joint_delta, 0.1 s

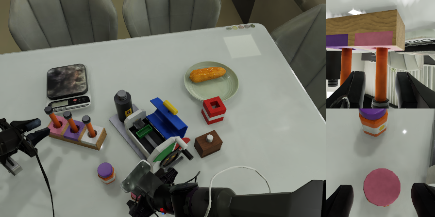R joints 54 99 -49 -46 13 57, 238 25 62, 43 39 -81, 68 -73 1, 60. L joints 21 122 -68 -89 60 -46, 466 291 82, 61 -68 -42, 74 67 -1, 29. Camera 13 7 743, 57 -9 -82, -16 -99 0

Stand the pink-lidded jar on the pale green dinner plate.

R493545484427475568501 L500500500500500500501
